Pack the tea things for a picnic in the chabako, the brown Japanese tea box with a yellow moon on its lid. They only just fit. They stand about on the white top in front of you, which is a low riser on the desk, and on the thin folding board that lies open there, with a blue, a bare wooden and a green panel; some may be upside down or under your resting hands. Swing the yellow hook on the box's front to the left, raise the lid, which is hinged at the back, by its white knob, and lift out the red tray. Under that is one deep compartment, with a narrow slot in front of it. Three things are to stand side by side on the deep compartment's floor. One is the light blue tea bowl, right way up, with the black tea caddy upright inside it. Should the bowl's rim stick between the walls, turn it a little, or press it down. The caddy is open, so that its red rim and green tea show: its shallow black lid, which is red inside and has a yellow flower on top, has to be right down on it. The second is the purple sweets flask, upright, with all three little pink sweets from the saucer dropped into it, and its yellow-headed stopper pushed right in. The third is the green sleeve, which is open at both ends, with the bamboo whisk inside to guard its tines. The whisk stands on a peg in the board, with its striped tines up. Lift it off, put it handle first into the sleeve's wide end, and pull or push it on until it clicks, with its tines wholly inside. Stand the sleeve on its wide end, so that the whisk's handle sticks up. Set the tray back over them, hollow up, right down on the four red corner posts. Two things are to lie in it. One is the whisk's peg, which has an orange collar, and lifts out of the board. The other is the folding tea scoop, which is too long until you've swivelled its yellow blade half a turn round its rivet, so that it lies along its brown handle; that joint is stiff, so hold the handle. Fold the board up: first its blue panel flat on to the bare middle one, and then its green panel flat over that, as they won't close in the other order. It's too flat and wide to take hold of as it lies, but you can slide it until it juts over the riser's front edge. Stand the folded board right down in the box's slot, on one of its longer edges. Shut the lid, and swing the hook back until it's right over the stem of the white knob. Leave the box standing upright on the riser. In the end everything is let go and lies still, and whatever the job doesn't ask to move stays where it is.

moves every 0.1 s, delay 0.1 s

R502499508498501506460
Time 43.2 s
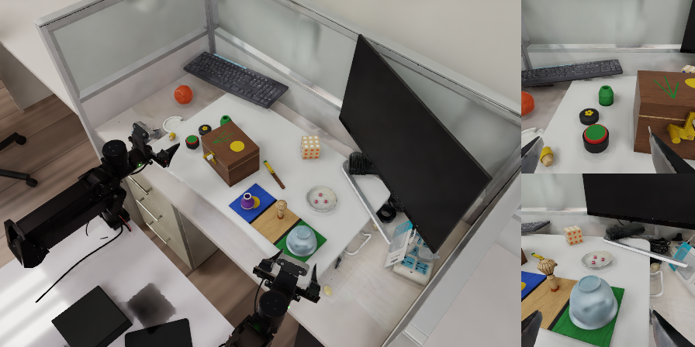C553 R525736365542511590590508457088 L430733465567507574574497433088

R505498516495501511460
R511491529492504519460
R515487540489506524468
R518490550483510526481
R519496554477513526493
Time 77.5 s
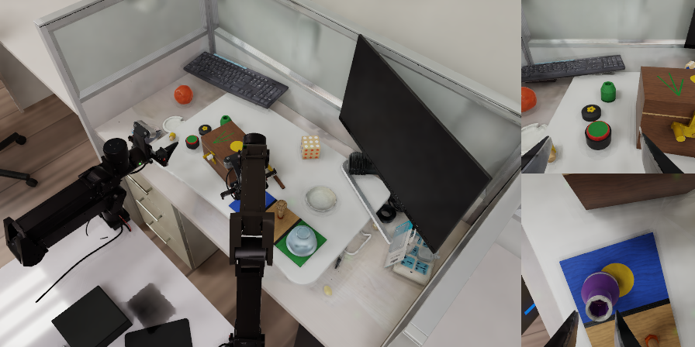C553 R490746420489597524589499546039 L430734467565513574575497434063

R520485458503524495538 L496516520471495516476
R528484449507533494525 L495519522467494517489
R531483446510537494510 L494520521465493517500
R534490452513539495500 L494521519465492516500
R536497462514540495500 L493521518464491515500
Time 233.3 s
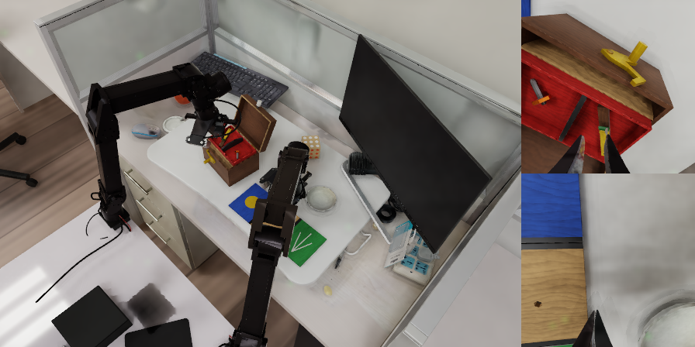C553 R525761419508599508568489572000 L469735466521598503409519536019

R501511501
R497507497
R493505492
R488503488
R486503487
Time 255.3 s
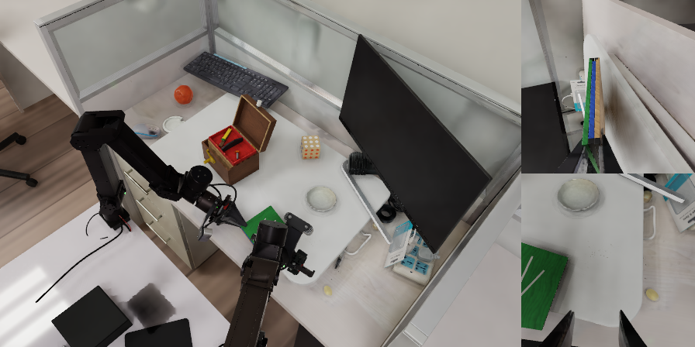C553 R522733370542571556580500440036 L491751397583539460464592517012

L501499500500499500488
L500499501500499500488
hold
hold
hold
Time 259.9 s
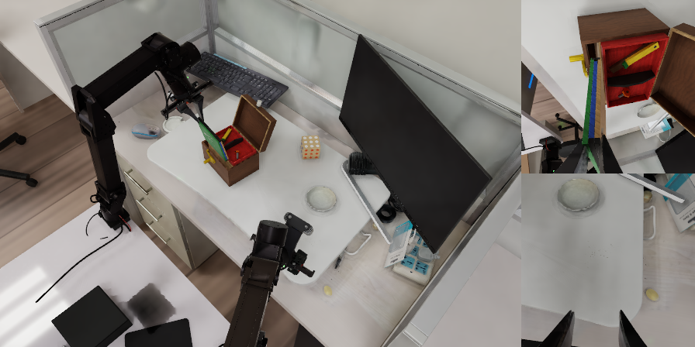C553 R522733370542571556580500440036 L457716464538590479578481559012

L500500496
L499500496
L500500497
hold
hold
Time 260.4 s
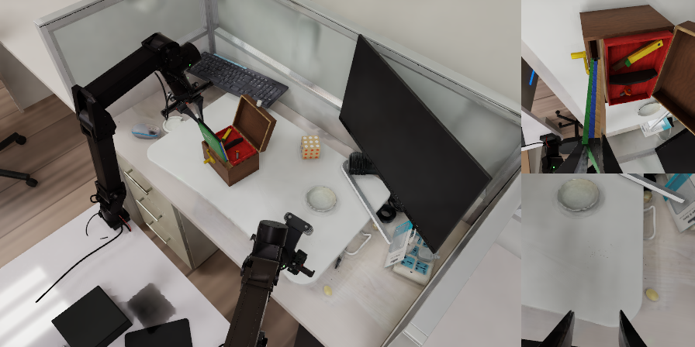C553 R522733370542571556580500440036 L457716463538590477578483560012

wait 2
L502501501500499502490
L504503502500499505490
L504505503500499506490
L502507502499499505490
L501508502499499505490
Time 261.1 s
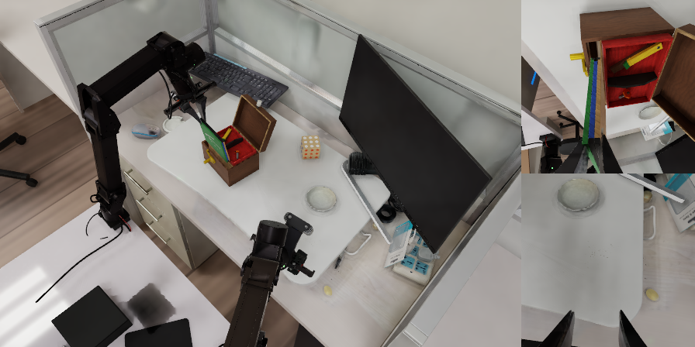C553 R522733370542571556580500440036 L458717464534591476578487561012

L501508503498500505490
L500505502499500503490
L499503500
L498501500
hold
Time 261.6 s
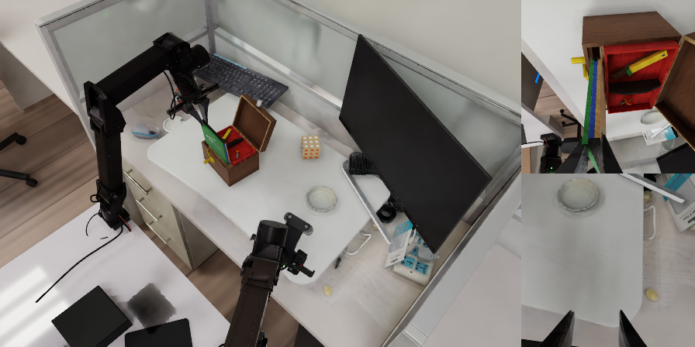C553 R522733370542571556580500440036 L459719464531591474578491561012

hold
hold
hold
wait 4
L501502500
L501505500500500501490
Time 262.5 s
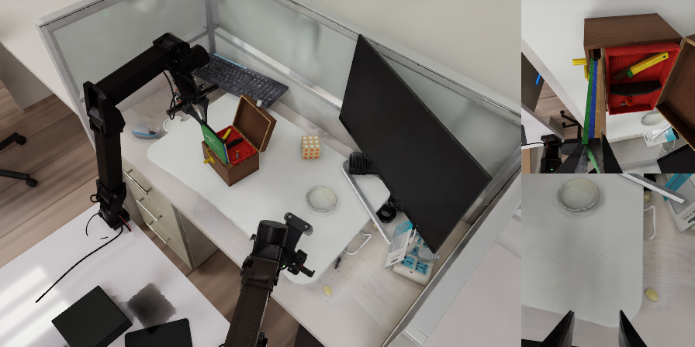C553 R522733370542571556580500440036 L459719464530592474578491561012

L501506501
L501507501500500502490
L502510501499500502490
L502513501498500503490
L503520503497499503490
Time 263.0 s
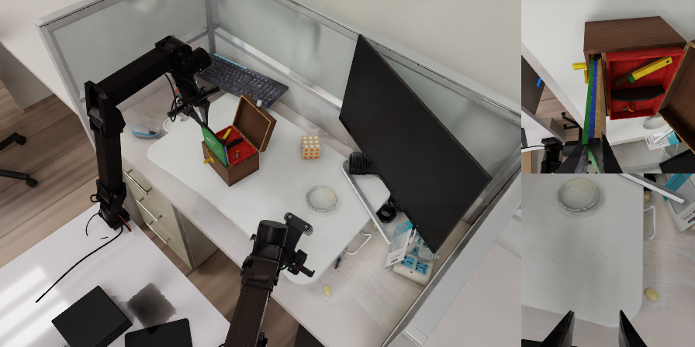C553 R522733370542571556580500440036 L459722465529592474579493561012

L503525503497499504490
L502525502498499503490
L502522501498500502490
L502518501
L501514501
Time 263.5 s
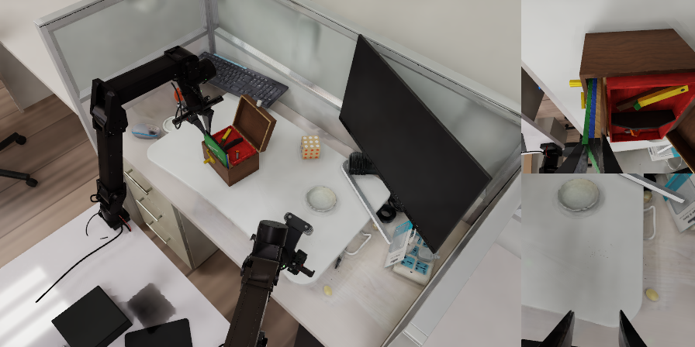C553 R522733370542571556580500440036 L460732465525592471579497561012

L501512501499500501490
L501510501
L501510500
L501509500
L501508500
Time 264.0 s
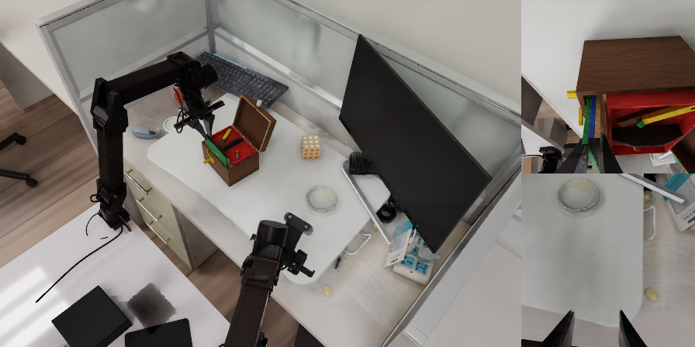C553 R522733370542571556580500440036 L460737465525592471579498561012

L500508500
L500506500
L500503500
L500502500499500501514
L500502500499500501508
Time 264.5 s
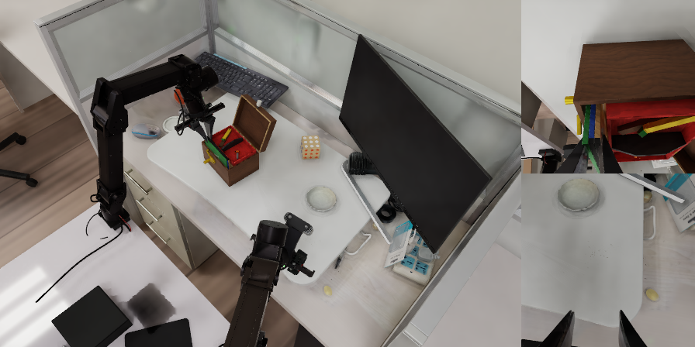C553 R522733370542571556580500440036 L460739466525592471579498561013

L500502500499500501505
hold
hold
hold
hold
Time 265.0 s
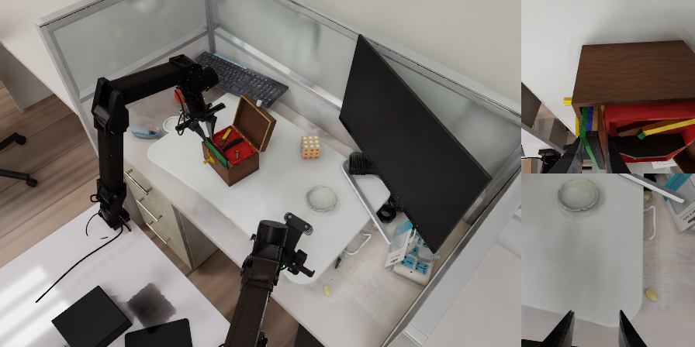C553 R522733370542571556580500440036 L460739466525592471579499561020

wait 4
L499492501
L498484502
L499478502503503499514
L501476502505506499514
L509480505512515497507
L515485506518523495500
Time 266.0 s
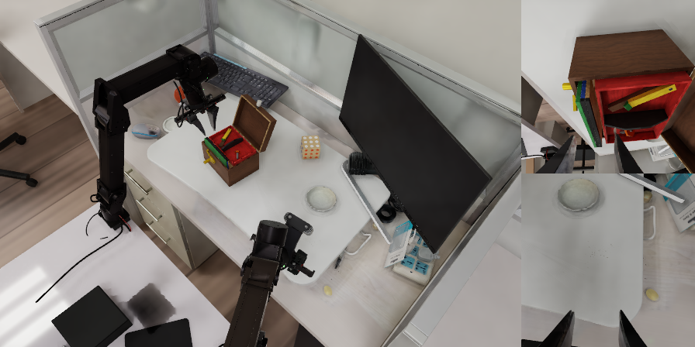C553 R522733370542571556580500440036 L462730467526593474582493557033

L520487507522528494500
L522486511524529493500
L523486512525529493500
L523486513526529494500
L525485513526528495500
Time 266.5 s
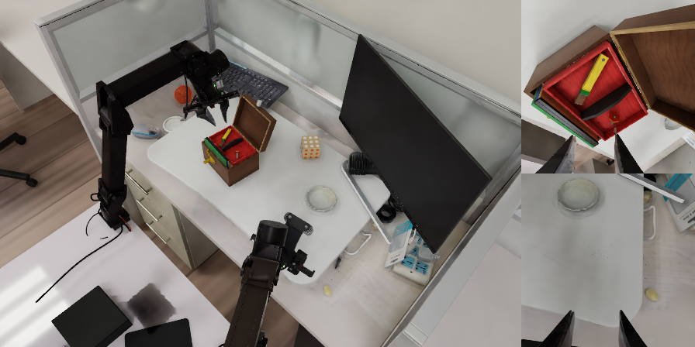C553 R522733370542571556580500440036 L471723470528596494595472512033

L525484514527528495500
L526483514528527496500
L527481514529527496500
L528480514529526496500
L528479514530526497500
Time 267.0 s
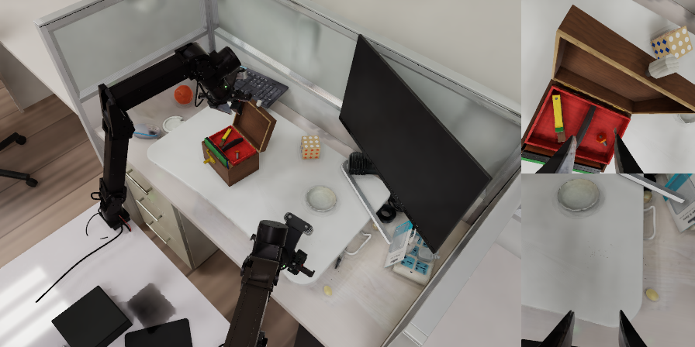C553 R522733370542571556580500440036 L483716474537591517587472458033

L528477515530524497500
L528476514530523497500
L522479513525517498500
L516483510520512498500
L508489507512506498500
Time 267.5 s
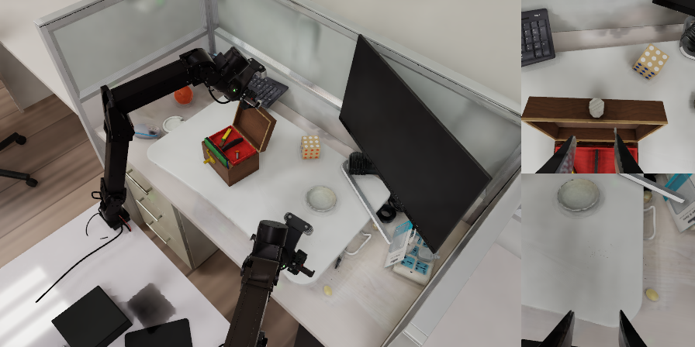C553 R522733370542571556580500440036 L495710478549580535565494424033

L504492505506502498500
L501492504504500498500
L501492504503500498500
L501492504503500498500
L501493503503500498500
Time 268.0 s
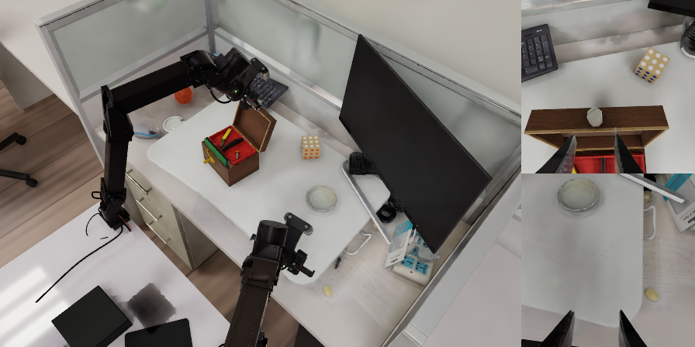C553 R522733370542571556580500440036 L496709479550578538561499421033

L501494502
L500496502
hold
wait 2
L504505503
L507510505
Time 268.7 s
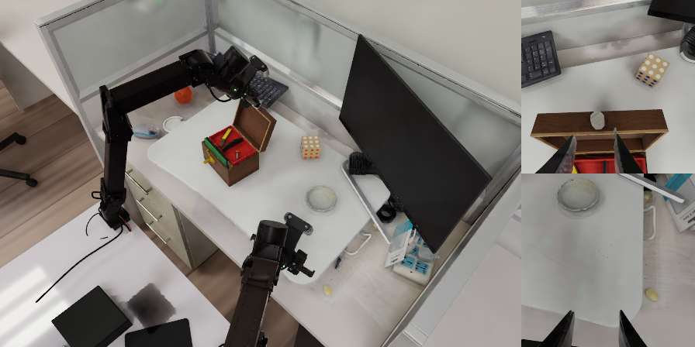C553 R522733370542571556580500440036 L496707480551576539561500421033

L508513506
L506513504
L505510504
L505508504
L505510504
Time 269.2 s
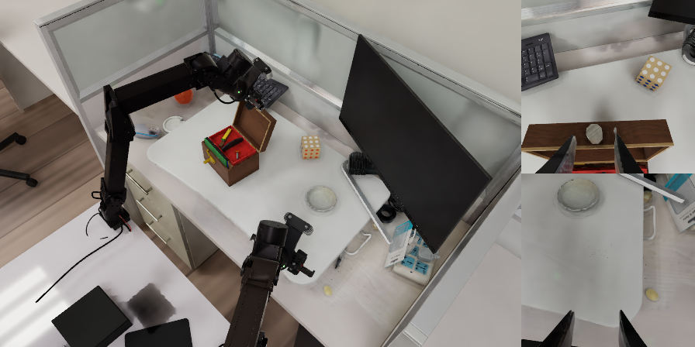C553 R522733370542571556580500440036 L499710481552576540561500421033

L505510503
L505509503
L505508502
L503507501
L502505500
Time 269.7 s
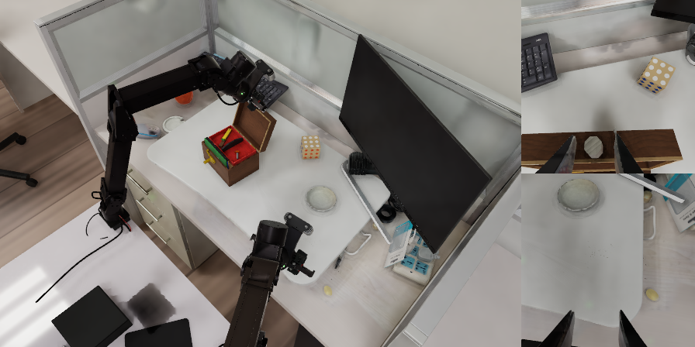C553 R522733370542571556580500440036 L501713483551576540561500421033

L501504500499500500475
L501503500499500500475
L501503500499500500488
L501503500
L501502500
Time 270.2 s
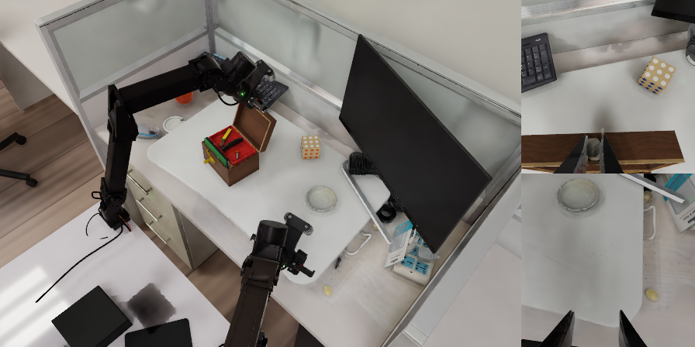C553 R522733370542571556580500440036 L501713483552576540561500421013

L500502500
L500502499499501501505
hold
hold
hold
hold
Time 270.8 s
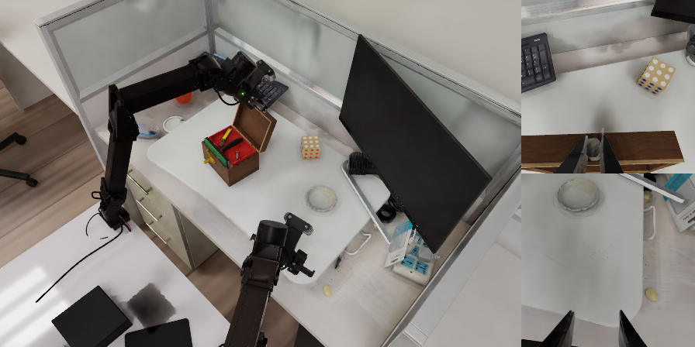C553 R522733370542571556580500440036 L501714483552576540561500421013

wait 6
L492498494501500499500
L486495489502500497500
L476494482504499496500
L471494479505499495500
L477496484503499496500
L478500485503499495500
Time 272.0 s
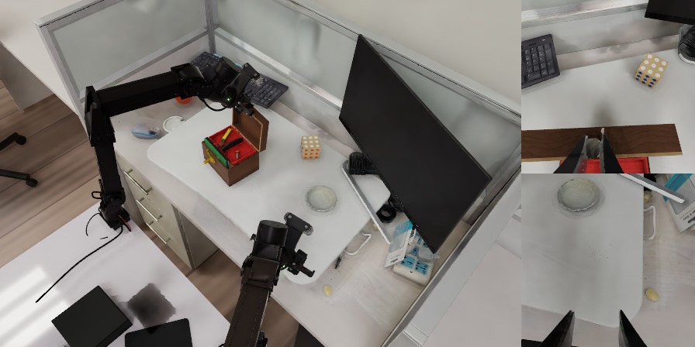C553 R522733370542571556580500440036 L492711476557570543560500420013

L474502481505498494500
L477503484504498496500
L479506485504498495500
L477509483505499493500
L480509486503499495500
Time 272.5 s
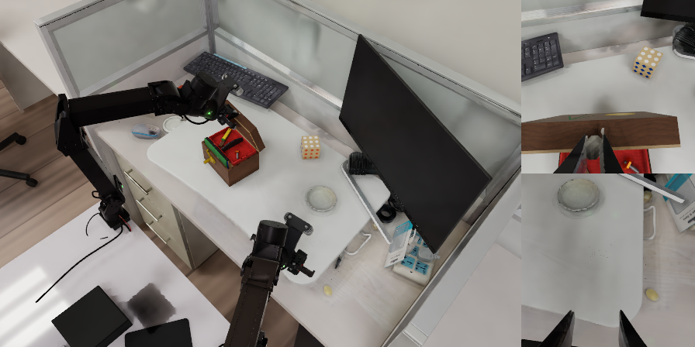C553 R522733370542571556580500440036 L481712468562562547560500420013

L482511487504499494500
L479515485505498492500
L483514488504498494500
L486515490504498494500
L484520488504499492500
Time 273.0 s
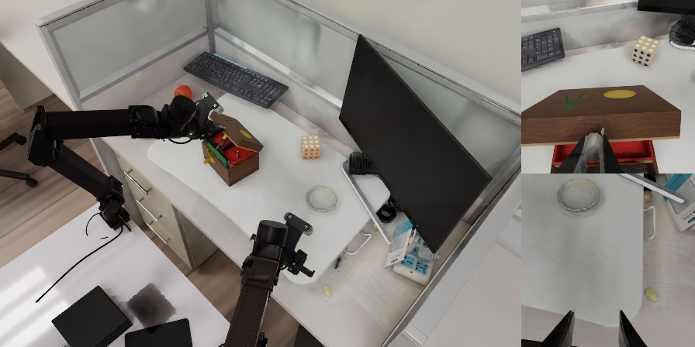C553 R522733370542571556580500440036 L471719460567554551560501420013

L486518490503499493500
L490519492504499493500
L491522492505499491500
L492520494504498493500
L496515496503499493500
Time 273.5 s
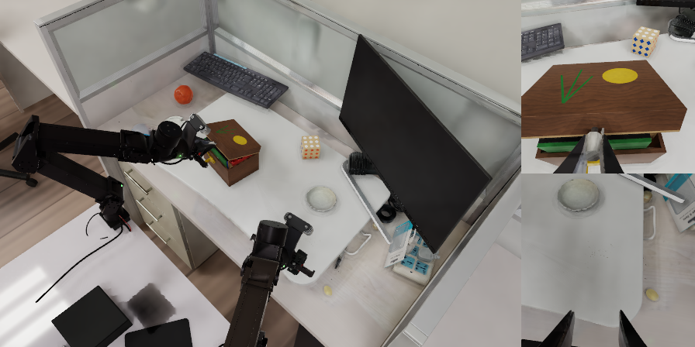C553 R522733370542571556580500440036 L464731455571545554560501420013

L497512498504499492500
L497513498504499493500
L498508499503499495500
L500506500502499496500
L500507500502499496500
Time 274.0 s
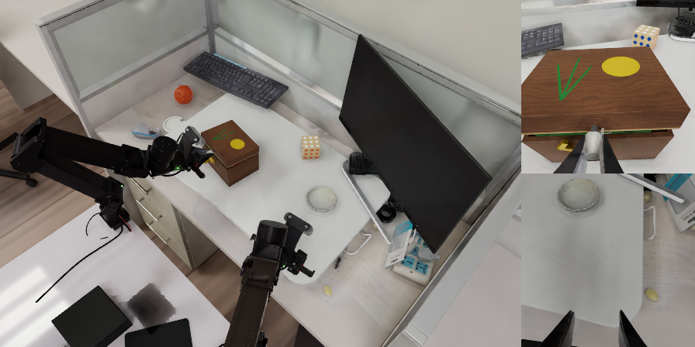C553 R522733370542571556580500440036 L463739454574537556561500421013

L500506500502499496500
L500501500502499496500
L500501500501499497500
L500503500501499497500
L500505500502500497500
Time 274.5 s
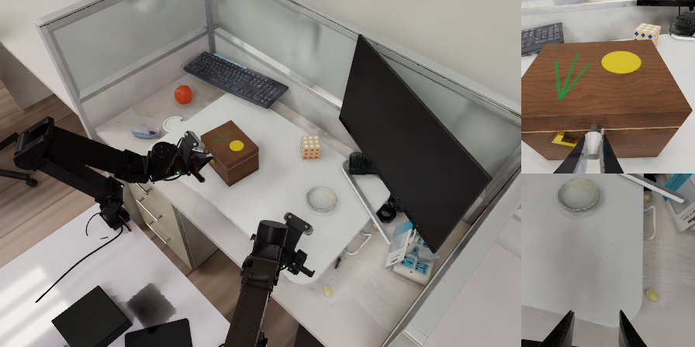C553 R522733370542571556580500440036 L462742453574535557561500421013

L500504500
L500503500
L500503499
L499503499
L499503499
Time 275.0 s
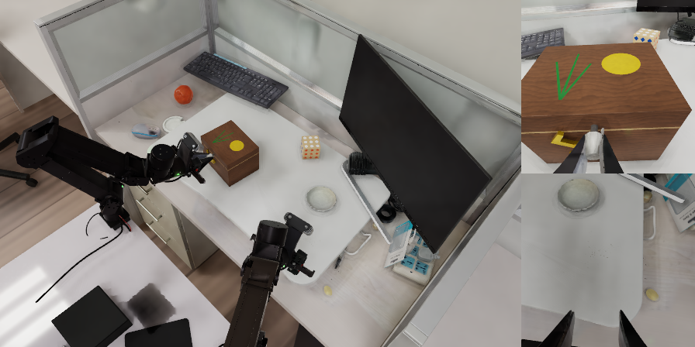C553 R522733370542571556580500440036 L463742453575531558561500421013

L499504499499500501517
L499504499499500501517
L501498500500499498511
L503491502501499496500
L501492503501499496500
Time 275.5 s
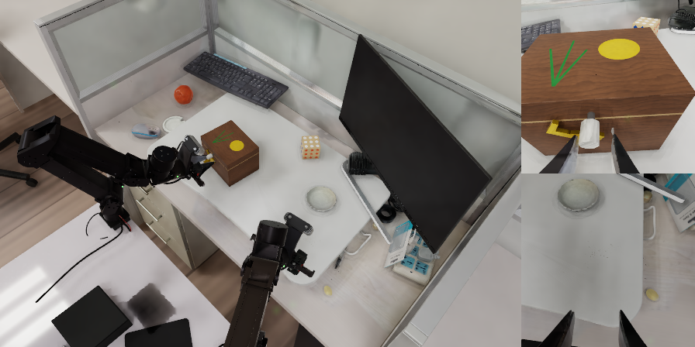C553 R522733370542571556580500440036 L462745453575534557560502420029

L501494501
L501497500
hold
hold
hold
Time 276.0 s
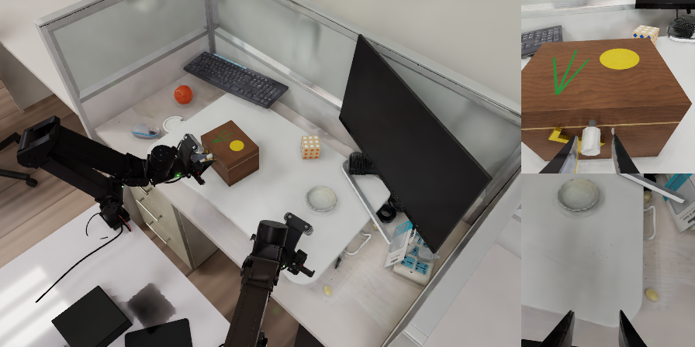C553 R522733370542571556580500440036 L462743453576532557560500420029

hold
L493497495
L487494490499500500500
L475500491489501500500
L466507494479502499500
L466515498470504496500
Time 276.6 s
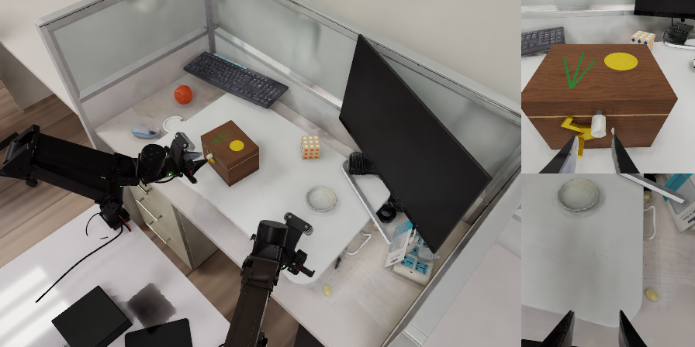C553 R522733370542571556580500440036 L456740451577532555560492421029

L470520499465506493500
L486523500467506491500
L502523501471506489500
L513515502483505491500
L519505503494503493500
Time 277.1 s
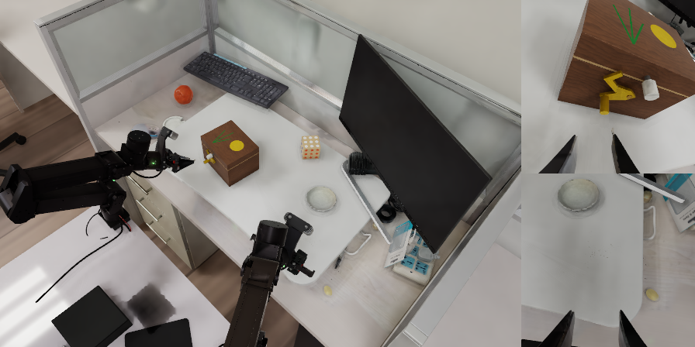C553 R522733370542571556580500440036 L447750454582544535555450434029

L514498502500502496500
L506496502
L501497501
hold
hold
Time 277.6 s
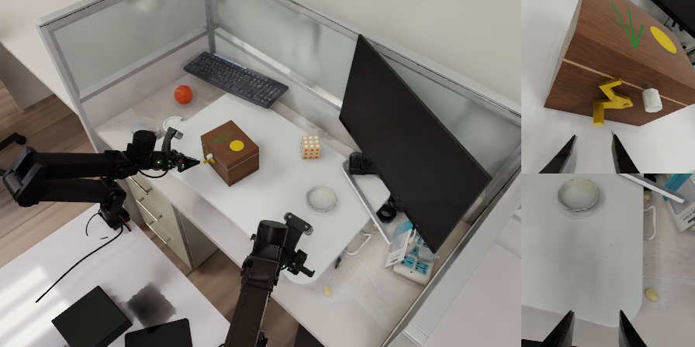C553 R522733370542571556580500440036 L451751455585542532552446434029

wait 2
L507502502
L512504504
L513503505
L510499505
L508499505501500498500
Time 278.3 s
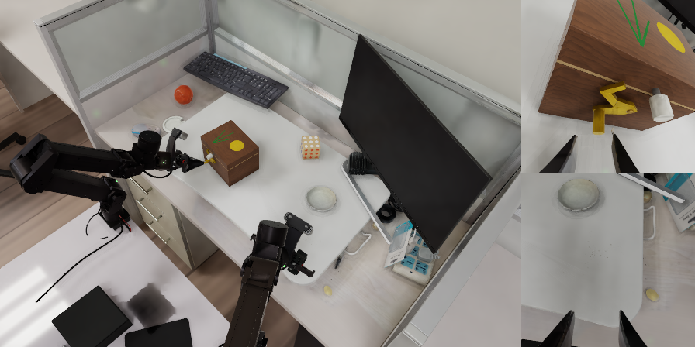C553 R522733370542571556580500440036 L454753456585543532552445434029

L507500505
L507500503
L507500502
L507500503
L506500503
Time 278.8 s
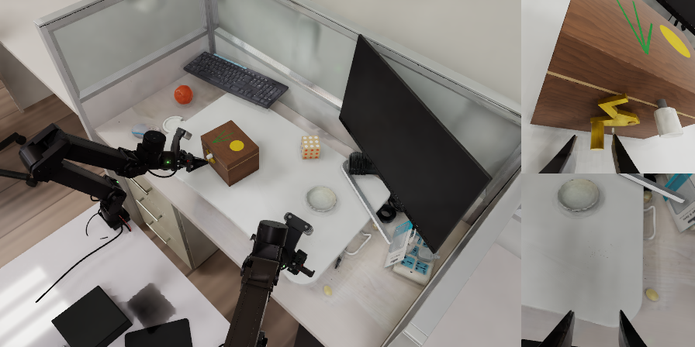C553 R522733370542571556580500440036 L457754457585542531551445434029

L504499502
L501499501
L500499501500500500476
L500499501500500500476
L501499500500500500489
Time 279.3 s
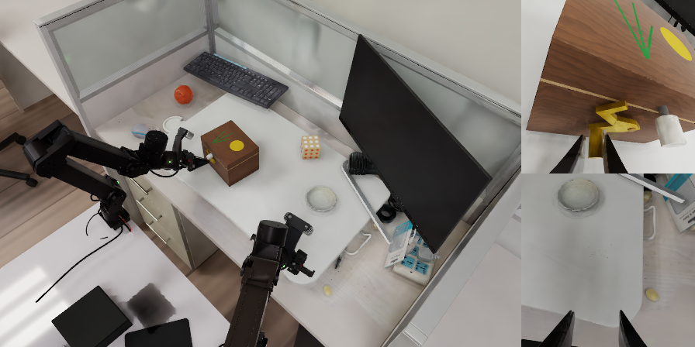C553 R522733370542571556580500440036 L458754458586541531550445433014

hold
hold
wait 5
L499499501506500505490
L498497502513500510490
L498495503520500515490
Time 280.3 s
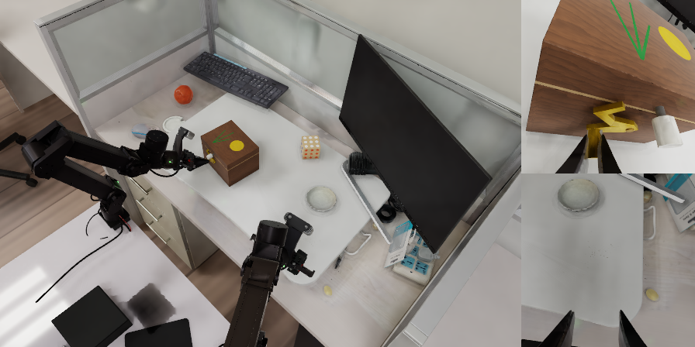C553 R522733370542571556580500440036 L458753458584543533552450431011

L498494503523500517490
L498493503525500518490
L498493503525500519490
L498493502525500519490
L498493502525500519490
